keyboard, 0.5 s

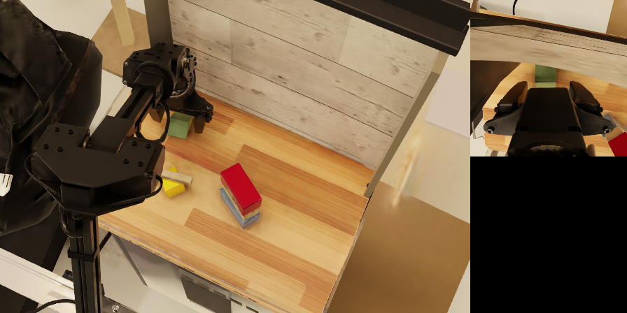R -79 845 411, 0 100 -1, 96 0 -28, 51. Camera 886, 0 92 38, 100 0 0

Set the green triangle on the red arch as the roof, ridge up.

> d1 f1
